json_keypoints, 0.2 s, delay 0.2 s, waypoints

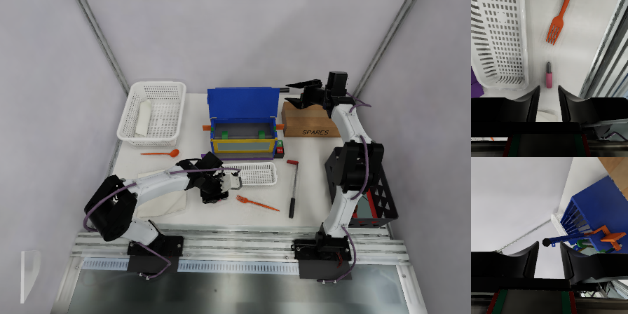R 547 -191 256, 69 59 -42, -51 -2 -86, 46. L 186 97 48, 6 -42 -91, -99 -16 1, 39. Camera -171 2 960, 51 2 -86, 3 -100 0
{"right": {"points": [464.3, -262.1, 306.5, 563.6, -190.5, 284.1, 529.4, -191.6, 227.2]}, "left": {"points": [179.0, 147.8, 156.8, 157.1, 92.9, 48.4, 214.9, 102.1, 47.8]}}

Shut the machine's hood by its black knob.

{"right": {"points": [466.7, -254.4, 307.9, 565.8, -181.7, 288.1, 533.1, -183.1, 230.4]}, "left": {"points": [178.4, 149.5, 132.3, 157.3, 97.4, 22.3, 215.1, 107.9, 21.9]}}
